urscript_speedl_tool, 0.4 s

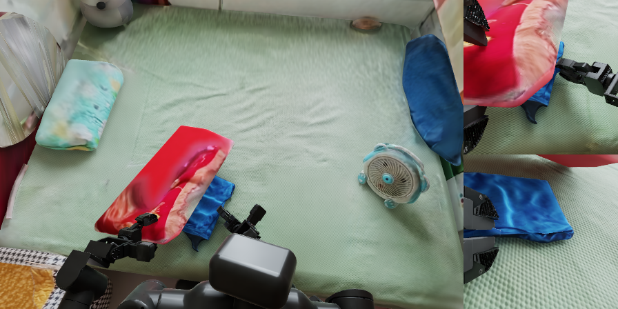R -12 1317 368, -37 67 65, 64 69 -34, 10. L -245 1129 242, 44 79 42, -1 47 -88, 70. Camera 1344, 2 90 44, 100 -2 0

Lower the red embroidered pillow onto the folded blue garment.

speedl(in_tool([-0.051, -0.114, 0.112, 0.01, 0.02, 0.00]), a=5) # right
rq_move(255) # right
speedl(in_tool([0.000, 0.000, 0.000, 0.00, 0.00, 0.00]), a=5) # left
rq_move(153) # left
